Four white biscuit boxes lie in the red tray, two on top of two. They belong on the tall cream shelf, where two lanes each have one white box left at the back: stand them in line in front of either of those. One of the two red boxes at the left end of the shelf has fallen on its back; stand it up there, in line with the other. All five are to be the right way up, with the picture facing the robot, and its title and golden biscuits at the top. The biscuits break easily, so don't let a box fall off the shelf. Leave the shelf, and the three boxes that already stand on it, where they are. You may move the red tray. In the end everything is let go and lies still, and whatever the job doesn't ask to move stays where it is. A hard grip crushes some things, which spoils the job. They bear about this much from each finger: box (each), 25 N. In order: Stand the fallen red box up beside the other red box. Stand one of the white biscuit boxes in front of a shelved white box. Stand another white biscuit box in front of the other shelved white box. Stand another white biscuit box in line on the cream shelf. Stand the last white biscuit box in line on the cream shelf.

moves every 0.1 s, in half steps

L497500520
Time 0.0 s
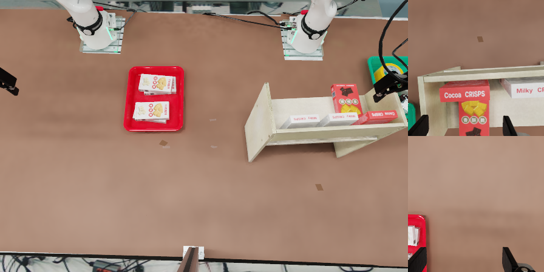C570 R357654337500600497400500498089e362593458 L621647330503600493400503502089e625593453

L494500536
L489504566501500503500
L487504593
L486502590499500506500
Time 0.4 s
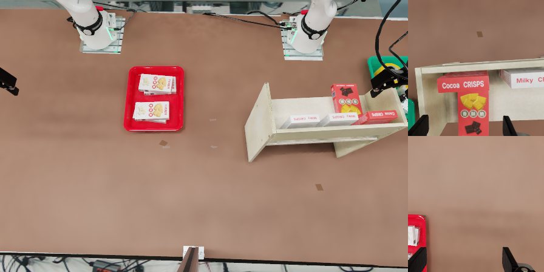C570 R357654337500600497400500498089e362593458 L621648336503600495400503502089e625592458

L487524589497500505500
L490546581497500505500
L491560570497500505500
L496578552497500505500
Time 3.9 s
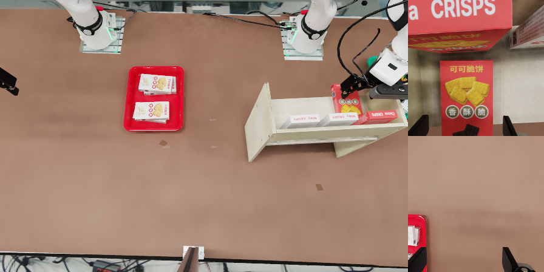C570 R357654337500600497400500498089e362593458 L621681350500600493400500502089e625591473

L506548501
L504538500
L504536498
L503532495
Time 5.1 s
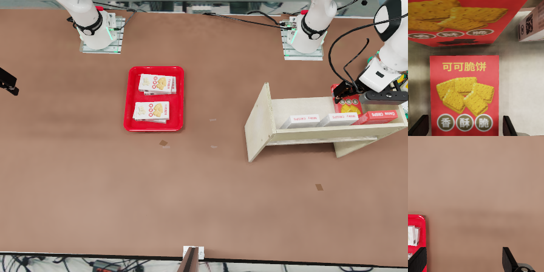C570 R357654337500600497400500498089e362593458 L622692351500600492400500501089e625591472

L501514491
L501510491
L501506491
L501506491
L501506491
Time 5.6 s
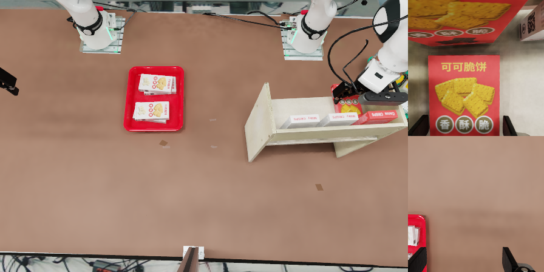C570 R357654337500600497400500498089e362593458 L622693351500600492400500501089e625591471

L501506491
L501504491
L501500491
L500496493
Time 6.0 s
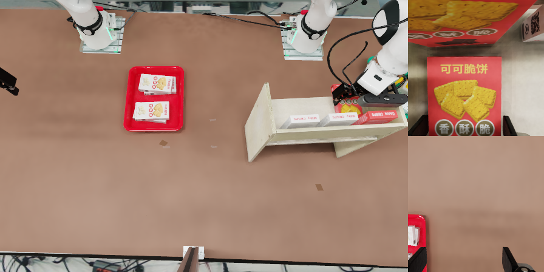C570 R357654337500600497400500498089e362593458 L622695350500600493400500501089e625591470

L499494494
L499496497
hold
L500500504
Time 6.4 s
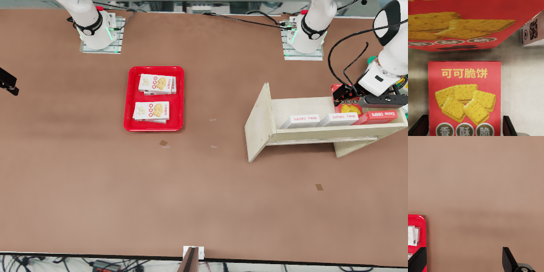C570 R357654337500600497400500498089e362593458 L622694349500600492400500501089e625591469

L500500504
L500500504
L500500504
L500500504
L500500504
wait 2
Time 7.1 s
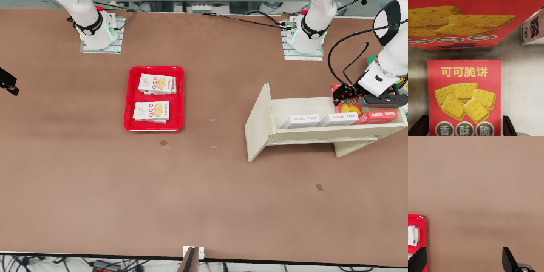C570 R357654337500600497400500498089e362593458 L622694350500600493400500501089e625591469

hold
hold
L500498500500498500486
L500498500500498500486
L500498500500500500487
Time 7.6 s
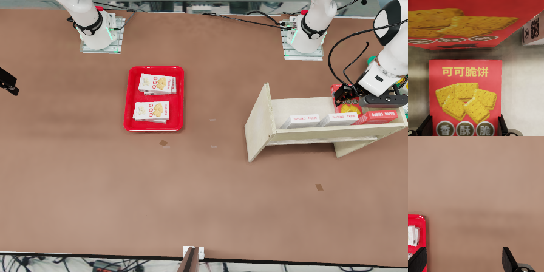C570 R357654337500600497400500498089e362593458 L622694350500600493400500500075e625591469

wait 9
L501490503
L501478503
L496456507
L493436512
L489430514
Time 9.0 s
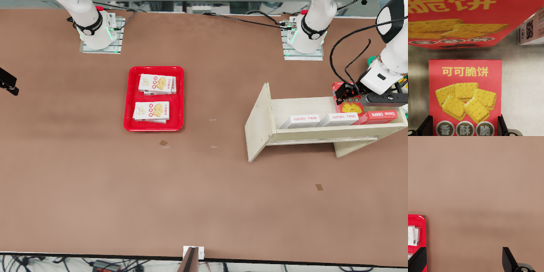C570 R357654337500600497400500498089e362593458 L622690350500600494400500500075e625591470

L487432518
L490452515
L493470512
L495484508
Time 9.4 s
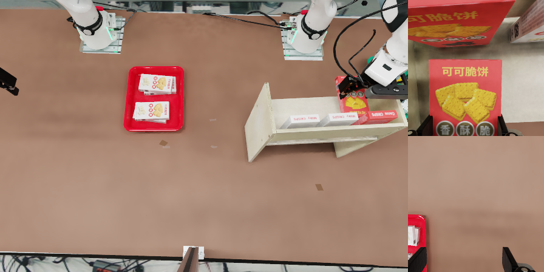C570 R357654337500600497400500498089e362593458 L621684352500600493400500501075e625591474

L494490506
L495492504
L495492504
L495492504
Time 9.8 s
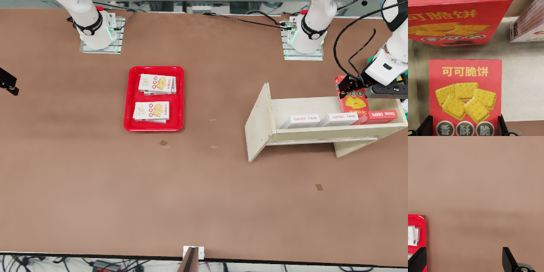C570 R357654337500600497400500498089e362593458 L621683352500600493400500501075e625591474

L496494502
L496496502
hold
hold
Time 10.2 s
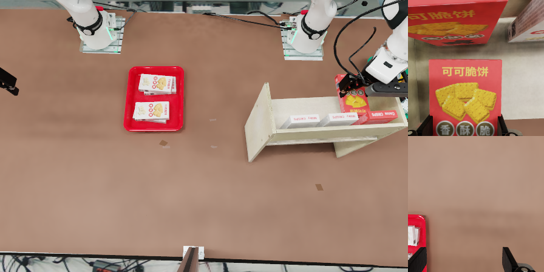C570 R357654337500600497400500498089e362593458 L620682352500600493400500501075e625592475

hold
hold
hold
hold
R518504509500500493475 L489502510
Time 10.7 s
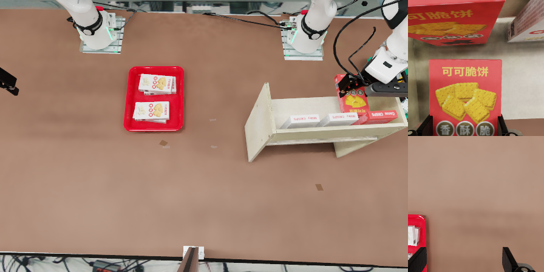C570 R357654337500600497400500498089e362593458 L620682352500600493400500501075e625592475

R538508519500500486475 L476500520
R563514532500502474476 L458498533500502500500
R580514545499502468492 L445496546
R575510547495502471500 L451496545498504499500
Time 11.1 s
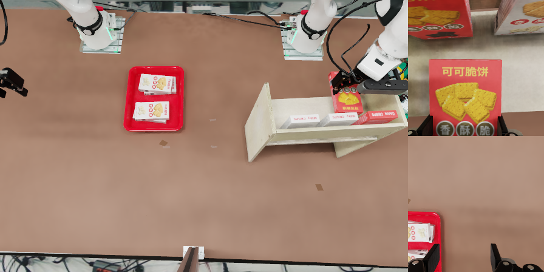C570 R365657339511599499401511499064e362593460 L614682356499600494400499501075e624592477

R578508553493500470500 L450496549
R582508558492500467500 L449496551498504499500
R587510561495500464500 L445496553498504499500
R563506551495502473500 L460498541
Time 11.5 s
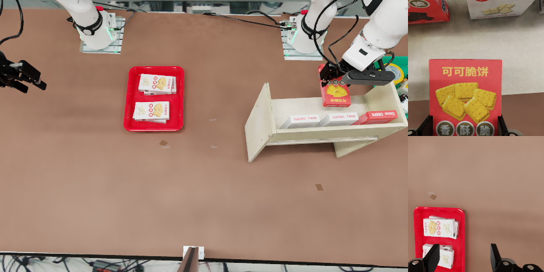C570 R377660345527596498404527500064e363592466 L605681362499600494400499503075e624592483

R564506549494502472500 L460498541498504499500
R571506549493502470500 L457498542
R582510554493502465500 L449496548497504501500
R561506545494502472500 L462496538
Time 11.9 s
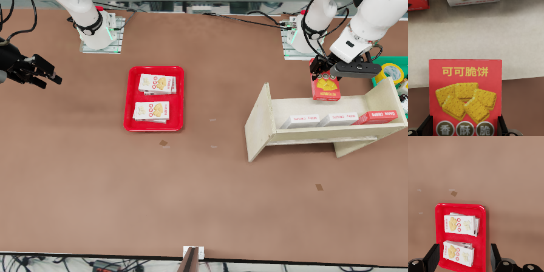C570 R387662351540592497408540501064e363591472 L598681368499600494400499505075e624593487

R562506548494502472500 L459496538
R570506551494502468500 L456496541498504499500
R581506555495502464500 L446498544
R561504545494502472500 L460498534
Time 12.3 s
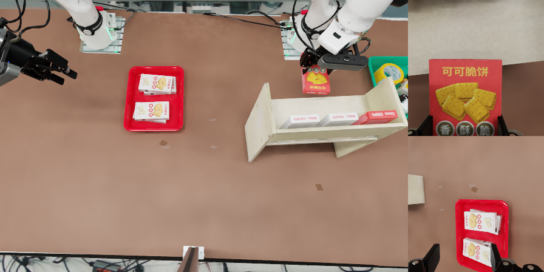C570 R398664356553585497415553501064e362591477 L590680373499600494400499507075e624594491

R560504547494504472500 L457498532497504498500
R568504550493504470500 L454498532
R579504554493504465500 L444498536
R558502546494502472500 L459498528
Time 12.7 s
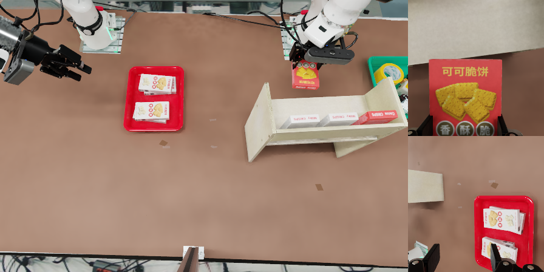C570 R408666362564576496424564502064e362592482 L582680378499600494400500509075e624595493

R560504547494504472500 L455496526497502501500
R565502548493504470500 L452496524
R577504551493504465500 L441496527497502501500
R558502543494504472500 L455498519
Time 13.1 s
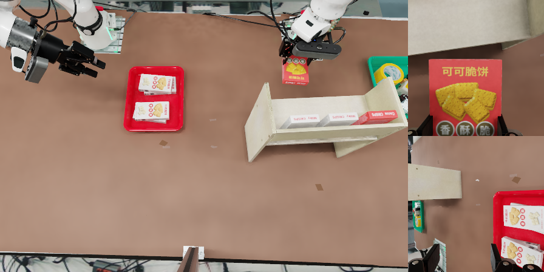C570 R418669367575566495434575502064e361592485 L574680382499600494400500510075e624595494

R558502546494504472500 L448496515
R563498546493504470500 L443492509497502501500
R574500551493506465500 L430490506
R553500543495504473500 L443490500
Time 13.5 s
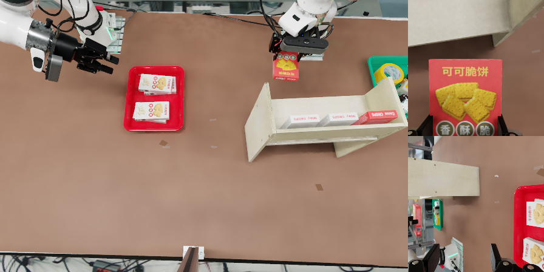C570 R429671372583555494445584502064e360593488 L566680385499600493401500510075e624595495

R554502546495504473500 L437494496
R561498545495506471500 L431498490
R574498548493506465500 L419500487
R554500541495504473500 L432502484
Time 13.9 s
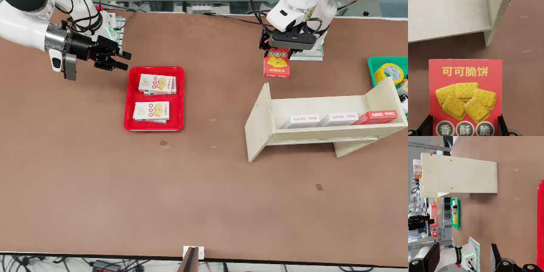C570 R439673378591542493458591502064e358593488 L558679387500600492401501510075e622595493

R555502544495504473500 L427502480
R559500542495506471500 L425502477
R573502546494506468500 L416502476
R557506538496504476500 L430502475
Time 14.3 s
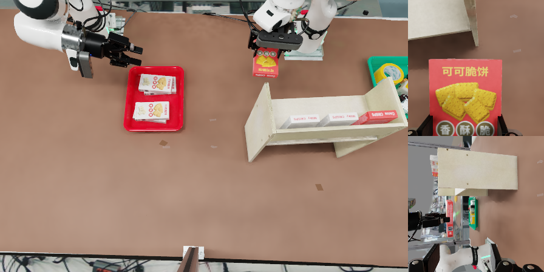C570 R448674384596528491472596501064e357593488 L549679388499600493401500510075e620594488

R560508535498504477500 L429502474
R567508528499504476500 L426502470
R582510528498504473500 L421500467
R570514525499500478500 L433500468
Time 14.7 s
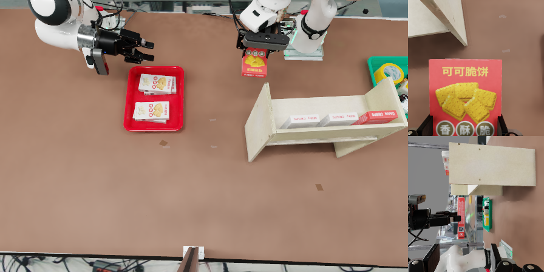C570 R458674389598516489484599501064e358592486 L539679388498600494401499510075e618593482

R574514521498500480500 L432502465
R581510513499500478500 L429502463
R591508512498500477500 L422500463
R577506508499500483500 L432500465
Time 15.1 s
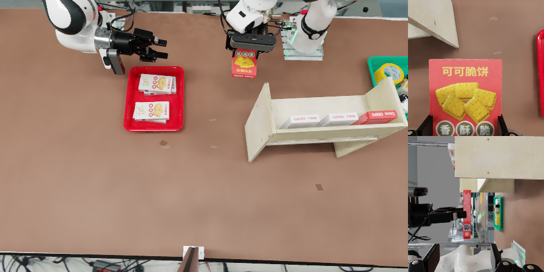C570 R469677394599507489493600501064e362592479 L530678387499600493401499510075e615592475

R584504498499500487500 L429500463
R590500488499500487500 L427502462
R603496487499500487500 L420500462
R587498486499500490500 L432500465
